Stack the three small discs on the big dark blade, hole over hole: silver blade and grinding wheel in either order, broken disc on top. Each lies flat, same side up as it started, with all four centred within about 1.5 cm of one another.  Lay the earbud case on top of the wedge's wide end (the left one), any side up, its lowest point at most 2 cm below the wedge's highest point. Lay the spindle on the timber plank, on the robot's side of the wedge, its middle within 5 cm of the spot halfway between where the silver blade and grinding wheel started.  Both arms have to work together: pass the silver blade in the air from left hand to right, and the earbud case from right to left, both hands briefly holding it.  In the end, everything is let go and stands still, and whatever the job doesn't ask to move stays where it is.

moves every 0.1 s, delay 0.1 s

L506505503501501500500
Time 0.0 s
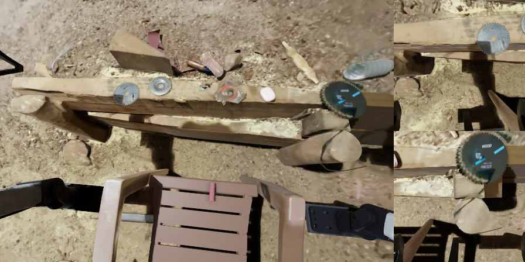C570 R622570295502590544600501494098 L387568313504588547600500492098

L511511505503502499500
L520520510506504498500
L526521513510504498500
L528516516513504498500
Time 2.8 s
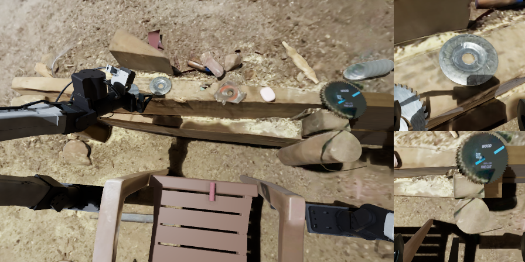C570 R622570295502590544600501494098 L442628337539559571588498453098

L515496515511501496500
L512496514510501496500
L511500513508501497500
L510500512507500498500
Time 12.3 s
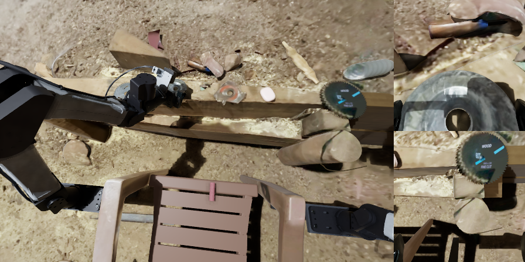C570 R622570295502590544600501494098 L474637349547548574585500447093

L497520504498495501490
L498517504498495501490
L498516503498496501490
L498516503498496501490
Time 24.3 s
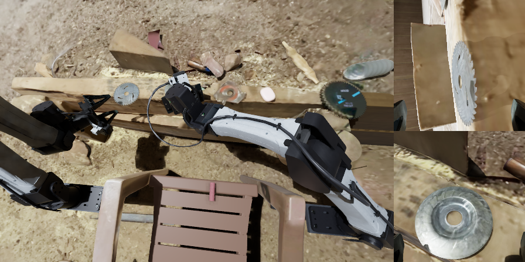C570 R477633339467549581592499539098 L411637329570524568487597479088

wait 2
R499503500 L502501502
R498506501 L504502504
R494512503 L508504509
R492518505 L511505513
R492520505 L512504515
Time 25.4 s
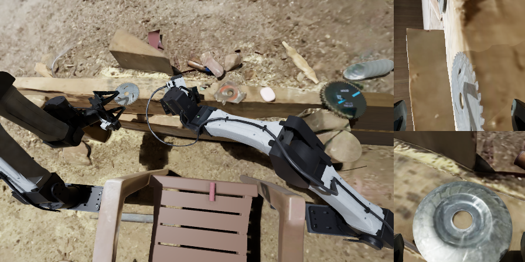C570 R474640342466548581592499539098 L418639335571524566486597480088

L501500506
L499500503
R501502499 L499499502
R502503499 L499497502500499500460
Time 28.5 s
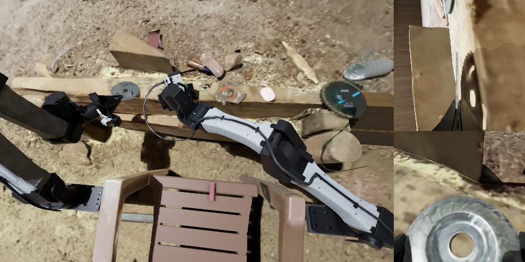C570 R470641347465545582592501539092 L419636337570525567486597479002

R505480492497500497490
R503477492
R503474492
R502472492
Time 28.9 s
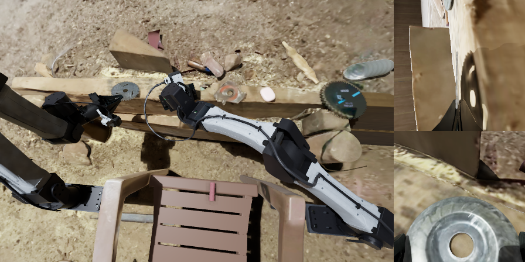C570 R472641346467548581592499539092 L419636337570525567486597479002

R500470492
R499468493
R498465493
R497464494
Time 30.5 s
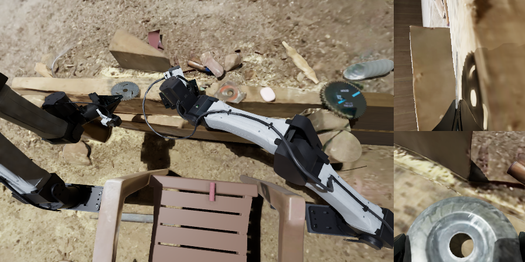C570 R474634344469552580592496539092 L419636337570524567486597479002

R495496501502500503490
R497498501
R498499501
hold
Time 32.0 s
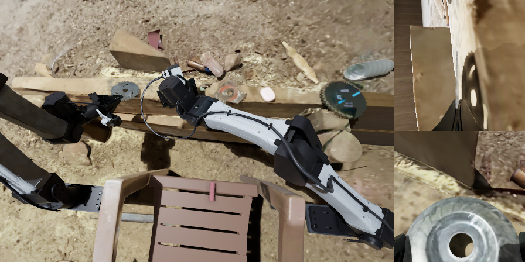C570 R473632345467549581592499539092 L419636337570524567486597479002

R526498499499503499490 L500480502
R539490500500505500490 L500472503
R533480502501505502490 L501480501
R534470508503506505490 L507488500495500499498
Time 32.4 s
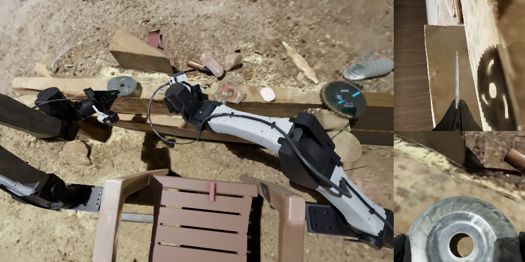C570 R479637341470554579592495538092 L419628338570521568486598484002

R539470511504507505490 L512496499493501498498
R549479507502507503490 L517495500493501498498
R552484506502508502490 L521492501496501497498
R551486505502508502490 L523491503497501497498
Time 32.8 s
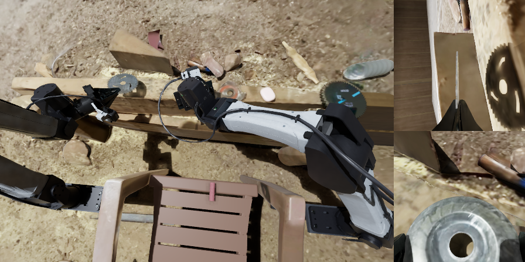C570 R491631341472552581594498534092 L423624337572521566487598482002

R550486504502508501490 L525493505497500497498
R539487504502506501490 L518492507
R540487504502506501490 L518490508500499498498
R543488503502506501490 L519488509501499498498
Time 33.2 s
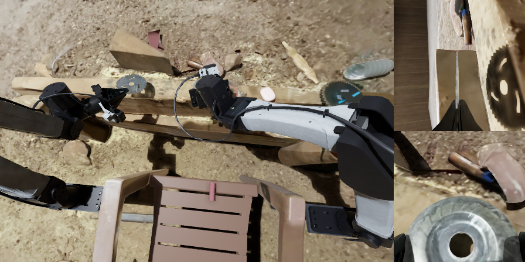C570 R504629342477552582596498528092 L431624336575522562489597479002

R551491501501507501490 L523486509501499497498
R542492502501506501490 L519487509502499498498
R541492502501506501490 L518486509502498497498
R542492501501506501490 L520485510503498497498
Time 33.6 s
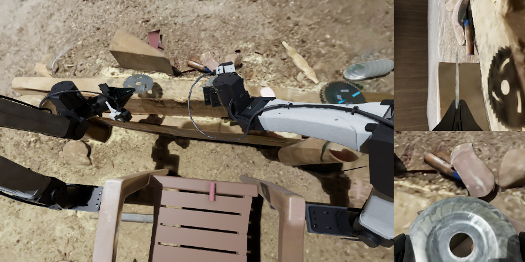C570 R516627342481551584597499523092 L438623335577521560490597478002

R549494498501506500490 L525484510503499497498
R541495500501505500490 L520485510503499497498
R541495501501505500490 L519487510503499497498
R541496500501504500490 L520489510502498497498
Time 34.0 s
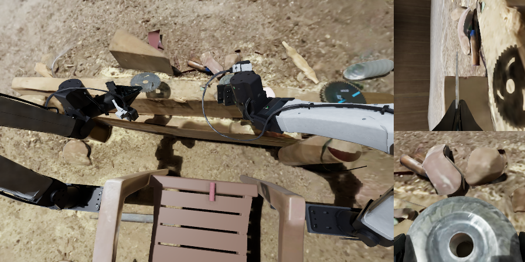C570 R529625342486551585599499517092 L445620335579519558492597479002

R548498497500504500490 L526488509502499497498
R539498498500503500490 L521491509502499497498
R538498498500502500490 L520494509501499497498
R537499497500502500490 L521496510501498497498
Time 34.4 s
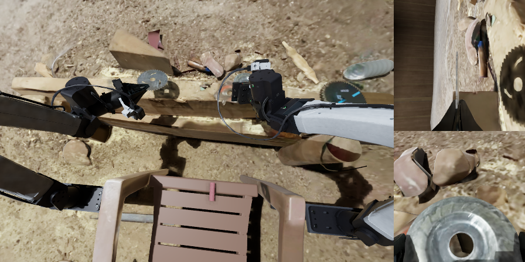C570 R542624342492550586600500509092 L453617335581516556494598481002

R544501494499502499490 L526496509500499497498
R537501497 L522496509
R537501497499501498490 L521495509501498497498
R537502496500501499490 L522497510501498497498
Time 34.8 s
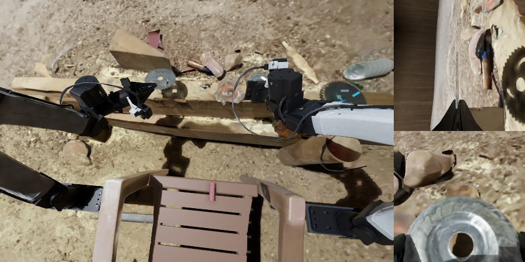C570 R554623342497550586600501504092 L460615335583515554495598481002

R543504493499501498490 L526497509500499497498
R536504495 L521497509501499497498
R535503496499500499490 L521495509501498497498
R535503495500500499490 L523497509501498497498
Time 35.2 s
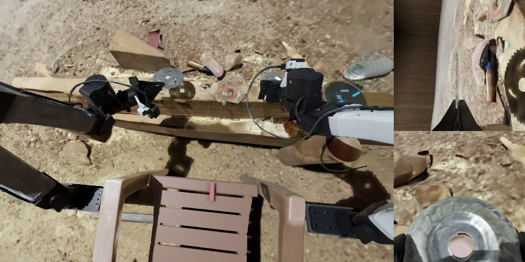C570 R567623341501550586600500498092 L467614335585513552497598481002

R541505493499501499490 L528497509501499497498
R535505495 L523498509501499497498
R533504495500500499490 L522498509500498497498
R534505495500499499490 L523498509500498497498
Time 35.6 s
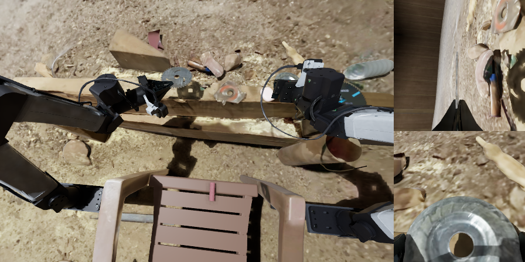C570 R579623341506550586600500493092 L475614335586511550499598481002

R540506493499500499490 L528497508500499496498
R533505494 L523498508500499497498
R532504494500499499490 L522500508500499497498
R532505494500499499490 L523501508500498497498
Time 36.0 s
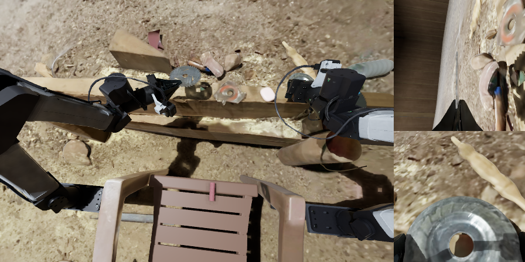C570 R592624341511550586599500487092 L482612335588508547501598481002

R538507493500500499490 L528501508500499497498
R532506494 L524501507500499497498
R531506494500499499490 L524500507500499497498
R531506495500498499490 L524501508500498497498
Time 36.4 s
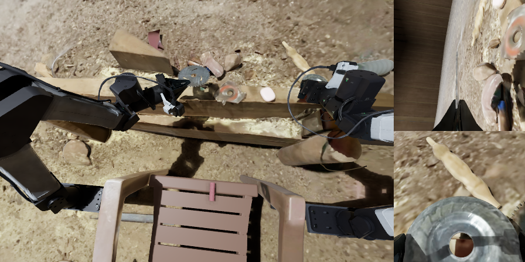C570 R604625340515550585598500482092 L490612335589506545503598481002

R536507494500499499490 L528501508500499497498
R530507494 L523503507
R529509494500499499490 L523504507499499498498
R529511494499498499490 L525505507499498498498
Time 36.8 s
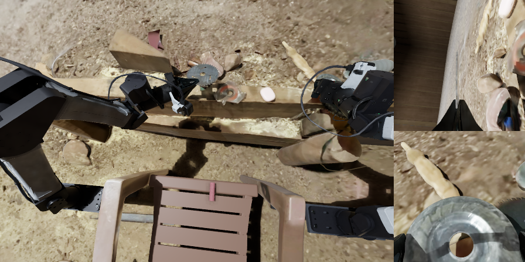C570 R617625340520549585597501477092 L497611335590503543505598482002

R535514493499499499490 L529506507499499497498
R529516493 L524507506
R528521493497498499490 L525508506498499498498
R526526493496497500490 L525507507498498498498
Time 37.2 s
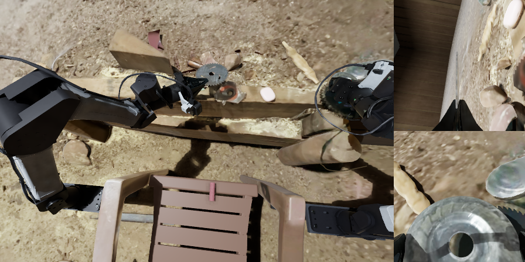C570 R629624339524546585596501472092 L505611335591500541508598482002

R527528493496498500490 L528508507498499498498
R523524494496498500490 L523510505
R514522497497497500490 L522512506497499500498
R506521499498495500490 L521513507497498500498
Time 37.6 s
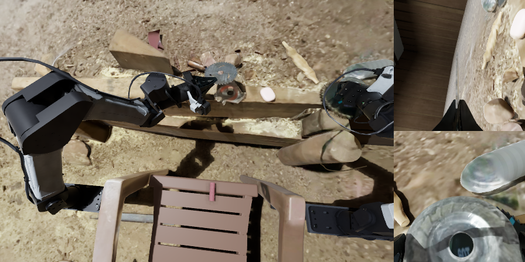C570 R639628338527548583595500469092 L512610335592497538511598483002

R505521500499495500490 L521513508497498500498
R505520500499496500490 L519514506497498500498
R504518500499496499490 L516514505497498501498
R502515500499496499490 L513513506497497501498
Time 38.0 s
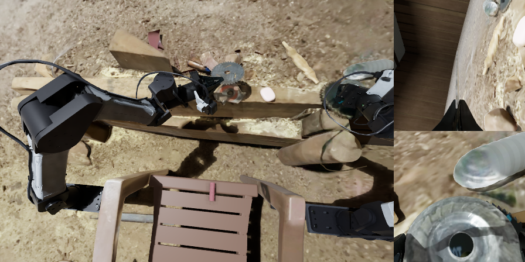C570 R641632338527548583595501469092 L517610335593495537512598483002

R500515499499496500490 L512512506497497501498
R499516499499496500490 L513512506497497501498
R498518499498496500490 L513513506497498501498
R498519498498496500490 L512514506497498501498
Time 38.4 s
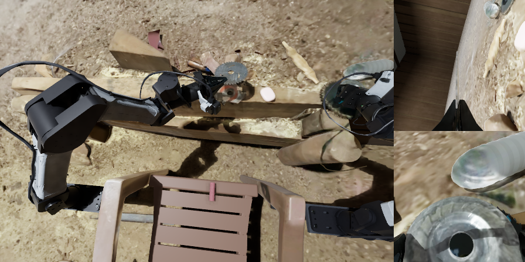C570 R642633338527547584595500469092 L520610335593494536513598483002

R498517497498496500490 L509514506497498501498
R497514497498496500490 L507514505497497502498
R497513497498496500490 L506513505498497502498
R497514496497496500490 L505512505498497502498
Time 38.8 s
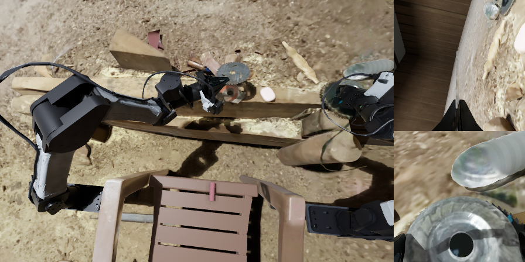C570 R642634338527547584595500469092 L522610335593494536513597482002

R497514496497496500490 L505512505498497501498
R498514496497497501490 L505511505498497501498
R498510496498498501490 L504511504498498501498
R498506496 L502508503
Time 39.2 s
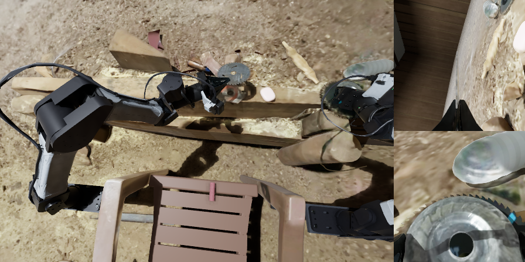C570 R642636338525548584596500471092 L523612336593495537513597481002

R498503497 L501503502
R499502498
L500497501
hold
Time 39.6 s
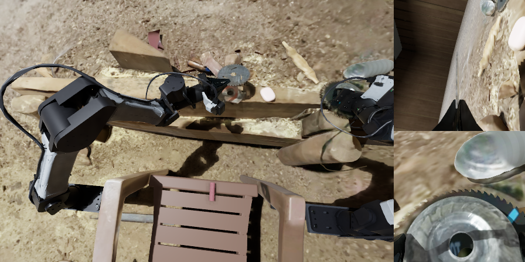C570 R641637338524548584596500472092 L523614336592496538512597480002

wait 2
R501503499
R501505497
R502509495
R502513493
R502513495
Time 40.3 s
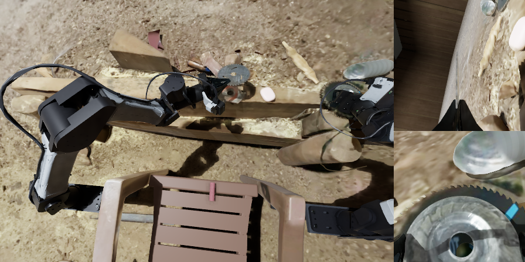C570 R642639336524549584596500472092 L523614336592496538512597480002

R502512498
R501505501
R501501502
R500498502
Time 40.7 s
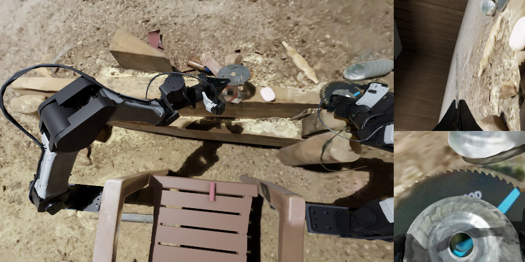C570 R642644335524550583596500472092 L523614336592496538512597480002

R500498501
hold
hold
hold
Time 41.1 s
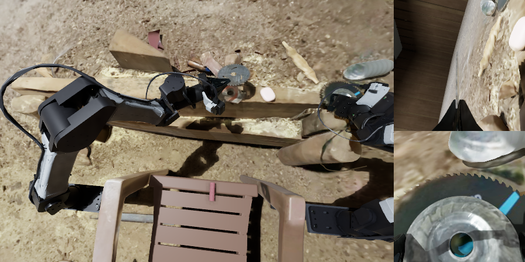C570 R642643335525549584596500472092 L523614336592496538512597480002

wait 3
R500501500499500500514
R500501500499500500506
R500499499500500500505
R500498498
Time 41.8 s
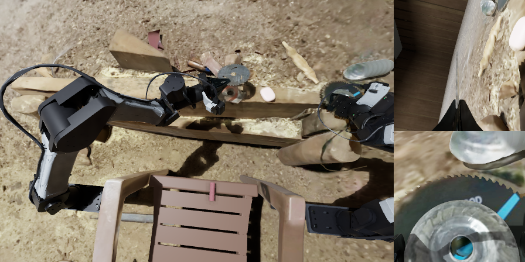C570 R642642335524548584596500472097 L523614336592496538512597480002

R499489494
R497481490
R489469488498499503500
R482462488497499507500
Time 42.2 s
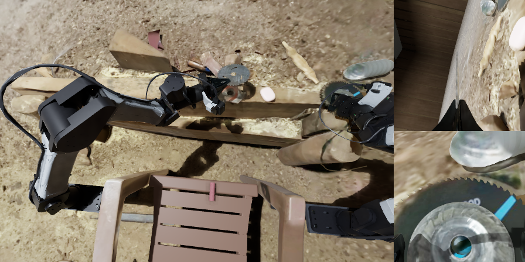C570 R642639334525546585596500472097 L523614336592496538512597480002

R465466488495498515488
R450476487492497522488
R442489487489496526493
R445495486488497526500
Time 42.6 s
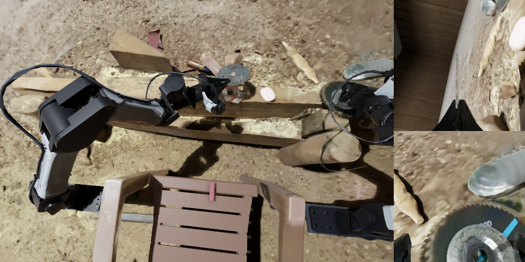C570 R634622334518543588597509475086 L523614336592496538512597480002

R454496487489498525500
R456490490490499524500
R455484493492499524500
R455482493493499522500
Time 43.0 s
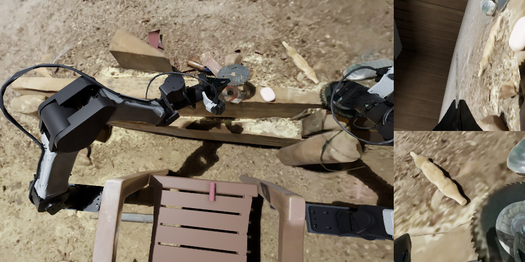C570 R620620332505551586594528478086 L523614336592496538512597480002

R455482492494499522500
R455483491493499523500
R457482492494499522500
R456480493494499522500
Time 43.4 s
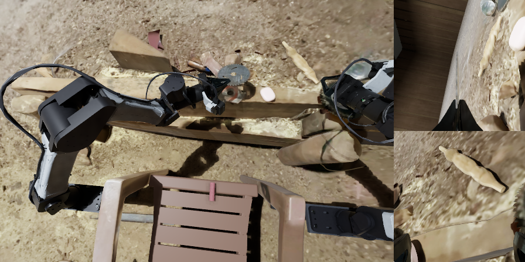C570 R606615331492552585587545481086 L523614336592496538512597480002

R455479493494499522500
R458480493494499521500
R457480493495499522500
R456480492495499522500
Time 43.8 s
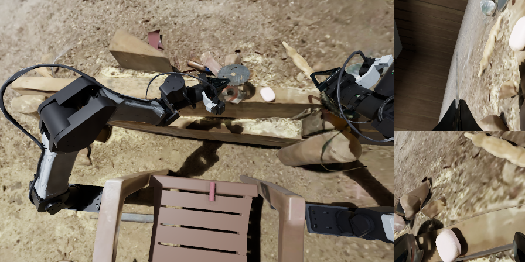C570 R593610331479551583578560482086 L523614336592496538512597480002

R458481493495499521500
R457478494496499521500
R456476495497499522500
R458476496497499520500
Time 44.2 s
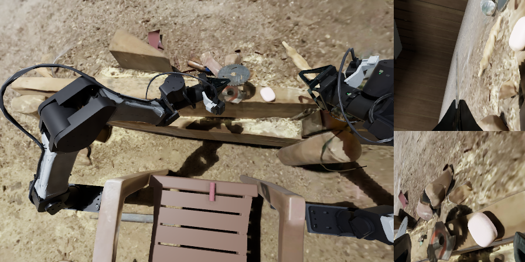C570 R580608330468550581566573482086 L523614336592496538512597480002

R457475497499499521500
R456474500500499523500
R458476500500499521500
R457480501499499522500
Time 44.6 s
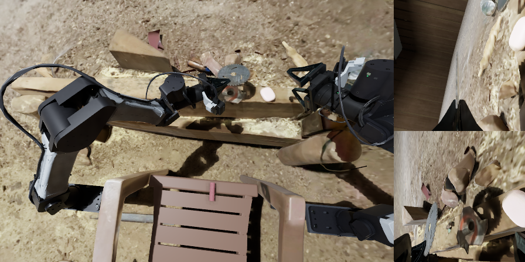C570 R567604328457544579552583482086 L523614336592496538512597480002

R455482501498499522500
R458482502498499521500
R459482503499499520500
R463482504500500519500
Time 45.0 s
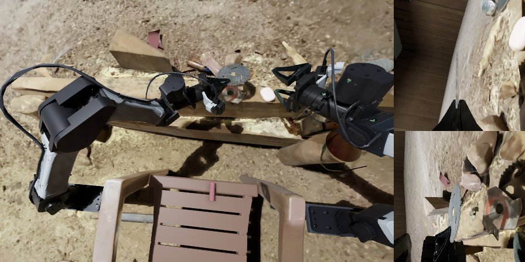C570 R555603327447537576537591481086 L523614336592496538512597480002

R465483504500500518500
R473484504500501515500
R479486507501502512500
R483488509501502509500
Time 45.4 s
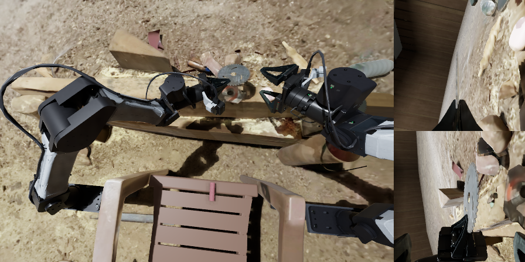C570 R545603327440530574524595480086 L523614336592496538512597480002

R485492510501502507500
R487493509500502506500
R488493508500503505500
R490492507501503504500
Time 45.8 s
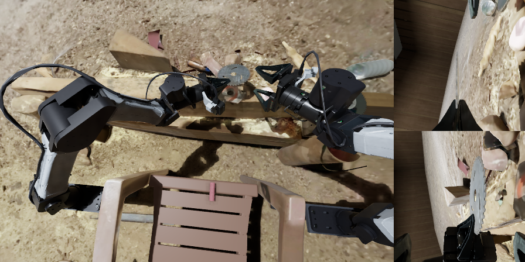C570 R541603328438527574518596480086 L523614336592496538512597480002

R492494507501503503500
R493496509501503502500
R494497509500503502500
R495495508500503502500
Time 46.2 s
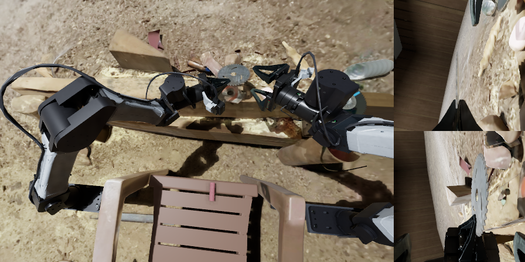C570 R540604329438525574517597481086 L523614336592496538512597480002

R496494506500503502500
R496492505500503501500
R496493505
R496494505
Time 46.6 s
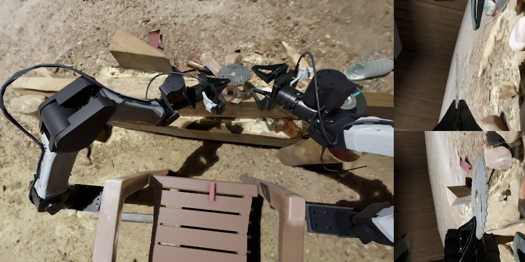C570 R539604330438525574516597481086 L523614336592496538512597480002

R496495504
R498498503
R500503501
R501505500
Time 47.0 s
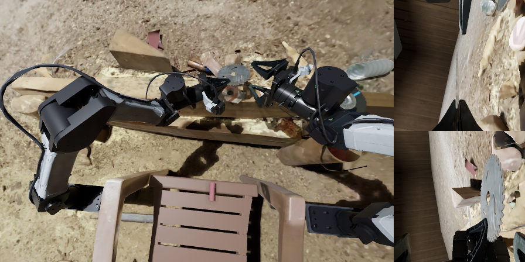C570 R538601331438522576514597483086 L523614336592496538512597480002

R501506500
R500505499
R500504499
R500502499
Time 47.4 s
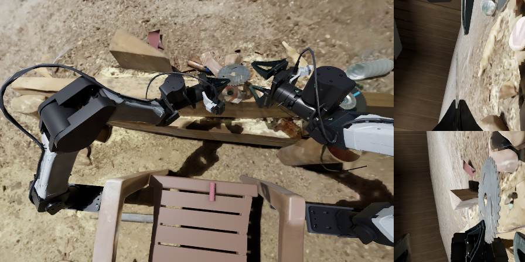C570 R538602331440524576515597481086 L523614336592496538512597480002

hold
hold
hold
hold
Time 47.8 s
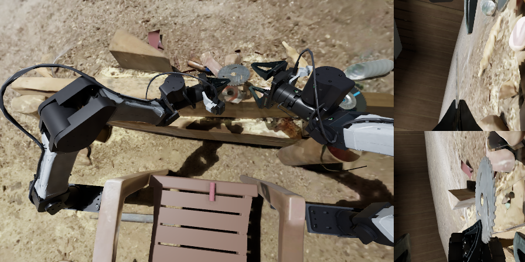C570 R538603331440525576515597480086 L523614336592496538512597480002

R498502501
R497505502
R494513504
R493515506
R494508506503500502500
R494500508505500503500
